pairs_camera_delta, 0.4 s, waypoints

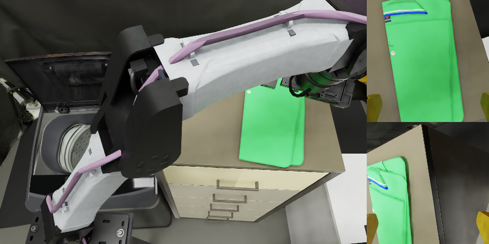R 412 -132 625, -47 7 88, 81 42 40, 94. L 228 -72 507, 16 5 99, 95 28 -17, 93. Camera 573, -4 -47 -88

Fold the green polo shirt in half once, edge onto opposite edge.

R: position x=+1 y=-1 z=+0 rotation rx=-0.1 ry=+0.0 rz=+0.0 grip=+1 | L: position x=-48 y=-33 z=-32 rotation rx=-0.7 ry=+0.1 rz=+0.5 grip=+1
